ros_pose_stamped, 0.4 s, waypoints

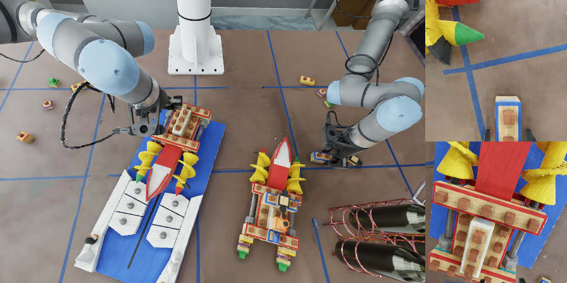R 440 -91 189, -37 14 -92, -6 -99 -12, 44. L 565 492 27, 0 0 -100, -98 22 0, 49. Camera 795 8 705, -42 7 -91, 6 100 5
right_pose: {position: {x: 0.4404, y: -0.0913, z: 0.1894}, orientation: {x: -0.979, y: 0.020, z: 0.191, w: 0.067}}
right_gripper: {position: 0.0438}
left_pose: {position: {x: 0.5649, y: 0.4921, z: 0.0269}, orientation: {x: 0.624, y: -0.782, z: 0.001, w: 0.000}}
left_gripper: {position: 0.0489}

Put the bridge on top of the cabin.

right_pose: {position: {x: 0.2982, y: -0.1687, z: 0.1772}, orientation: {x: -0.955, y: -0.283, z: 0.069, w: 0.051}}
right_gripper: {position: 0.0440}
left_pose: {position: {x: 0.5659, y: 0.4921, z: 0.0259}, orientation: {x: 0.623, y: -0.782, z: 0.001, w: 0.000}}
left_gripper: {position: 0.0495}
